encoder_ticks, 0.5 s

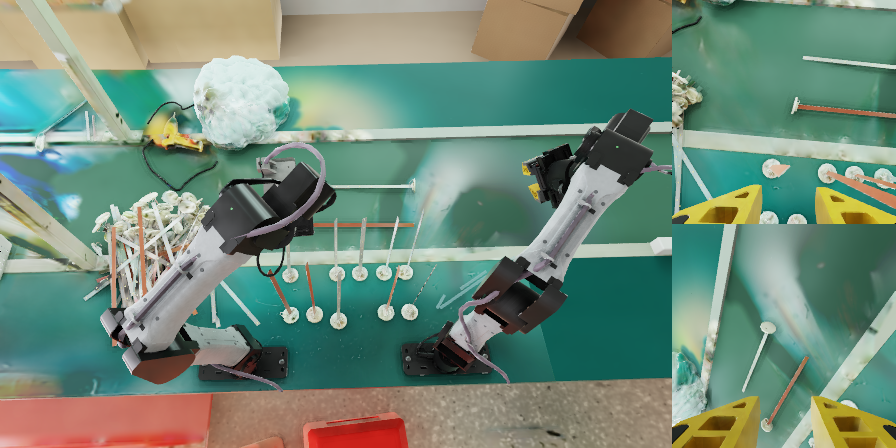R joints -41 90 109 -88 -26 31, 286 -382 307, 54 13 -83, -76 -36 -54, 25. L joints -51 72 97 -89 -30 -47, 210 106 328, 63 3 -78, 6 -100 2, 26. Camera -183 17 980, 49 0 -87, -2 -100 -1
1581,3071,3287,1049,1751,2403,25,1471,2869,3155,1031,1709,1508,26

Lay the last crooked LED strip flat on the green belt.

1580,3073,3288,1049,1751,2401,26,1497,2912,3116,1032,1711,1511,26
